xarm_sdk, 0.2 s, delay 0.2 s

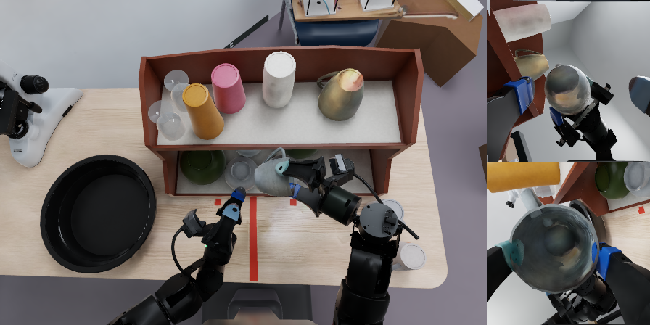R 283 -54 279, 38 86 -35, -31 -24 -92, 70. L 248 41 263, 80 -42 43, -45 5 89, 92. Camera 150 -3 850, 28 5 -96, 0 -100 -6
right.set_servo_cartesian([282.5, -53.6, 278.7, -110.9, 9.9, -27.7])
right.set_gripper_position(643)
left.set_servo_cartesian([248.1, 41.0, 263.3, 64.5, -8.5, 66.5])
left.set_gripper_position(844)

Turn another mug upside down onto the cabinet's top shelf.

right.set_servo_cartesian([281.5, -34.5, 286.4, -107.5, 12.4, -25.9])
right.set_gripper_position(266)
left.set_servo_cartesian([248.8, 36.6, 263.4, 63.4, -6.0, 66.2])
left.set_gripper_position(850)
